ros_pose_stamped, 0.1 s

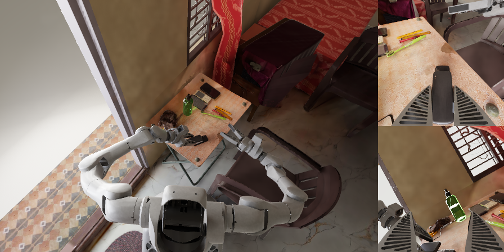R 550 -208 156, 57 82 9, 74 -46 -49, 118. L 519 -20 53, 32 -63 -71, -89 -46 0, 43. Camera -123 -3 1322, 50 1 -86, 7 -100 3
right_pose: {position: {x: 0.5502, y: -0.2079, z: 0.1555}, orientation: {x: -0.656, y: -0.152, z: -0.547, w: 0.498}}
right_gripper: {position: 0.1183}
left_pose: {position: {x: 0.5187, y: -0.0197, z: 0.0527}, orientation: {x: 0.790, y: -0.481, z: 0.325, w: 0.198}}
left_gripper: {position: 0.0434}

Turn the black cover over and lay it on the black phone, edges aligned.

right_pose: {position: {x: 0.5506, y: -0.2080, z: 0.1559}, orientation: {x: -0.656, y: -0.152, z: -0.547, w: 0.498}}
right_gripper: {position: 0.1199}
left_pose: {position: {x: 0.5168, y: -0.0207, z: 0.0521}, orientation: {x: 0.788, y: -0.484, z: 0.324, w: 0.199}}
left_gripper: {position: 0.0400}
